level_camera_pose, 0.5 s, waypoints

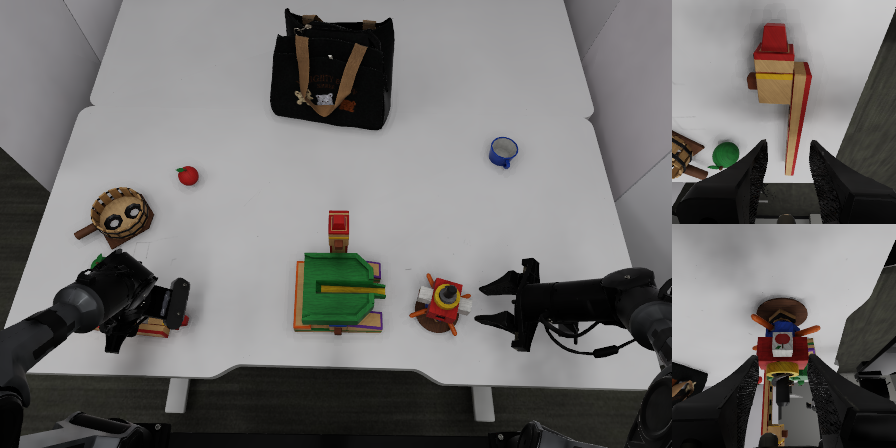R 251 741 219, -61 77 19, -29 0 -96, 45. L -356 773 211, -38 92 3, -7 1 -100, 38. Camera 848, 0 90 45, 100 0 0
R563685305439577519471500404045 L411693303462592503493501400038

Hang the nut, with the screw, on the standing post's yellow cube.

L404696301450586505490500400038
